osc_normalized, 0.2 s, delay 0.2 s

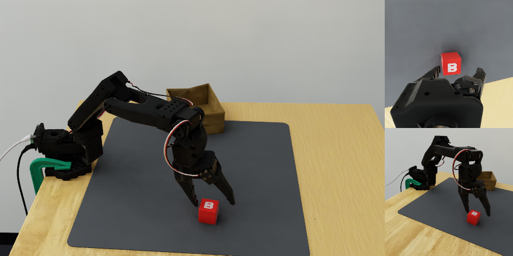R 237 -165 40, 13 -9 -99, 95 -28 15, 55. Camera 192 -782 602, 3 83 -56, 100 -4 0

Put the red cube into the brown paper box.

[0.001, 0.004, -0.018, 0.000, 0.000, 0.000, 0.73]
